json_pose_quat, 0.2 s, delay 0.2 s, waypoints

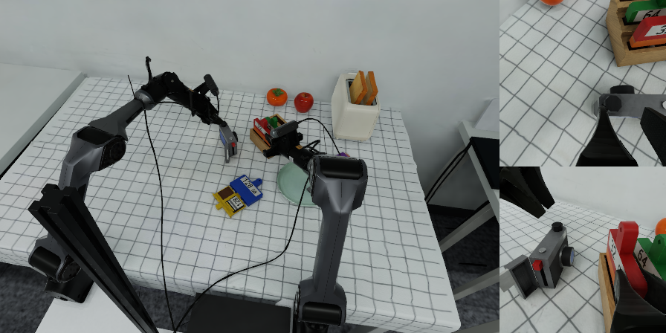R 511 -138 94, 71 65 -27, 67 -74 1, 14. L 543 50 120, 33 -52 -78, -85 -53 -1, 36. Camera -158 -172 766, 61 9 -78, 16 -99 1
{"right": {"position": [0.511, -0.138, 0.094], "rotation": [0.215, -0.741, -0.290, -0.566], "gripper": 0.014}, "left": {"position": [0.543, 0.050, 0.120], "rotation": [0.156, 0.826, -0.458, 0.289], "gripper": 0.036}}

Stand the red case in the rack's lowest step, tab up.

{"right": {"position": [0.511, -0.138, 0.088], "rotation": [0.217, -0.739, -0.286, -0.570], "gripper": 0.000}, "left": {"rotation": [0.153, 0.824, -0.463, 0.289], "gripper": 0.037}}
